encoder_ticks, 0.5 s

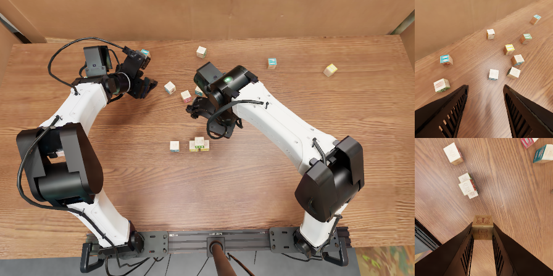R joints 36 115 100 -74 -1 -29, 319 -17 139, 4 3 -100, 92 -40 3, 30. L joints 7 116 81 -20 31 33, 508 219 119, 56 -47 -68, -61 -79 4, 55. Camera 66 33 790, 32 -1 -95, -3 -100 0
2459,3351,3188,1204,2040,1712,30,2126,3370,2973,1826,2399,2423,55

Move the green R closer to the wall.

2562,3509,3416,1107,2048,1643,19,2145,3475,3170,1779,2271,2304,56
